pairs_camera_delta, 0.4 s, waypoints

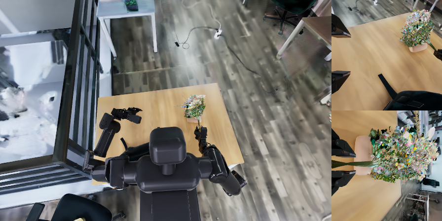R 279 141 1489, 1 -60 80, 100 1 -1, 24. L -195 33 1333, 50 6 86, -30 95 11, 59. Camera 1469, -1 -48 -88

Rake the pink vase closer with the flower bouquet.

R: position x=+1 y=-12 z=-38 rotation rx=-0.4 ry=+0.4 rz=-0.1 grip=-24 | L: grip=+1
